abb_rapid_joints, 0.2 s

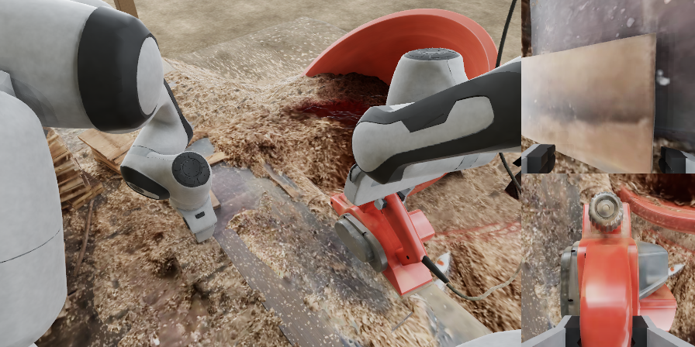R joints 4 -21 4 -161 1 134 33, 338 -225 224, -9 -3 -100, 34 -94 0, 31. L joints -20 29 17 -132 104 172 -4, 485 218 41, 38 24 -89, -78 -44 -45, 77. Camera -60 25 725, 69 0 -72, -4 -100 -3
T_ROB_R: MoveAbsJ [3.8,-21.5,4.3,-160.9,0.7,133.9,32.8], vmax, fine, tool0;
T_ROB_R: g_MoveTo 31.5;
T_ROB_L: MoveAbsJ [-20.0,29.2,16.8,-132.3,104.3,171.5,-3.8], vmax, fine, tool0;
T_ROB_L: g_MoveTo 77.2;

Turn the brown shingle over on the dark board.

T_ROB_R: MoveAbsJ [4.1,-24.9,3.6,-159.9,1.5,133.6,31.4], vmax, fine, tool0;
T_ROB_R: g_MoveTo 0.0;
T_ROB_L: MoveAbsJ [-18.7,30.7,17.1,-130.2,103.1,174.3,-1.6], vmax, fine, tool0;
T_ROB_L: g_MoveTo 77.9;
